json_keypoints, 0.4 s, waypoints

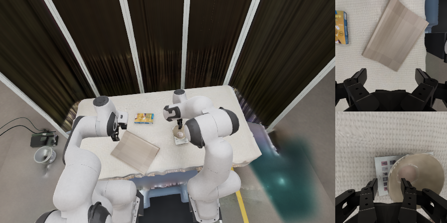R 481 -141 75, -17 -1 -99, -98 -4 17, 42. L 335 240 304, 2 1 -100, -100 6 -2, 85. Camera -156 -42 1256, 54 -1 -84, -7 -100 -3
{"right": {"points": [501.6, -139.8, 193.4, 511.6, -139.6, 69.8, 450.5, -142.3, 80.5]}, "left": {"points": [333.0, 238.3, 423.7, 282.8, 242.8, 302.8, 387.6, 237.0, 304.7]}}

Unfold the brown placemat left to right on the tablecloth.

{"right": {"points": [515.6, -139.0, 269.9, 525.5, -138.6, 146.3, 464.5, -141.4, 157.0]}, "left": {"points": [363.9, 191.3, 327.2, 315.5, 210.2, 207.0, 413.7, 173.3, 207.4]}}
